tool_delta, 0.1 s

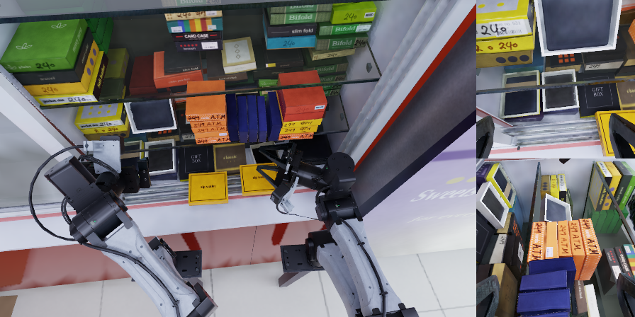R 60 609 344, -93 -1 36, 1 -100 0, 97. L -280 582 326, -5 53 85, 100 2 5, 97. Camera 896, -1 87 50, 100 1 0

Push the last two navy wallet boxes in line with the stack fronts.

R514486487503504505501 L500500500500500500501
